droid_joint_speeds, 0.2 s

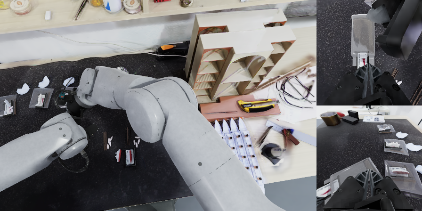R joints -177 114 109 -45 122 -3 35, 451 252 35, 1 68 -74, 100 -1 1, 0. L joints 35 -31 -8 -121 -139 -6 83, 343 192 19, 23 14 -96, 51 -86 0, 1. Camera 97 -43 769, 42 -6 -90, -15 -99 0

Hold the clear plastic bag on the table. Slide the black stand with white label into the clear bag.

[0.00, 0.00, 0.00, 0.00, 0.00, 0.00, 0.00, 1.00, -0.04, 0.00, -0.03, 0.16, -0.05, 0.15, -0.06, 1.00]
